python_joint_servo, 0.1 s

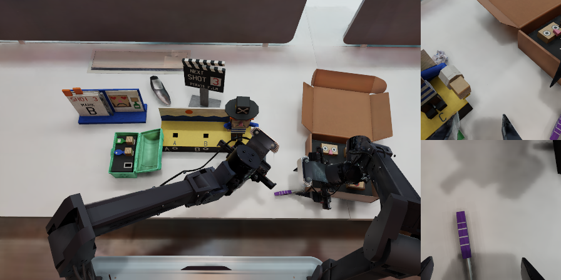R joints -17 95 59 -60 -40 -109, 276 -274 72, 9 63 -77, 100 -4 8, 69. L joints -61 107 83 -9 -19 -5, 319 -139 181, 65 -54 -54, -67 -74 -7, 30. Camera -2 -3 876, 46 -1 -89, 0 -100 1
right.servo_j([-0.299, 1.659, 1.034, -1.044, -0.698, -1.911])
right.gripper.move(0.069)
left.servo_j([-1.058, 1.864, 1.447, -0.151, -0.327, -0.081])
left.gripper.move(0.030)

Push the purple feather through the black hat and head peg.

right.servo_j([-0.405, 1.517, 0.951, -0.971, -0.858, -1.718])
right.gripper.move(0.070)
left.servo_j([-1.044, 1.893, 1.408, -0.150, -0.075, 0.082])
left.gripper.move(0.029)
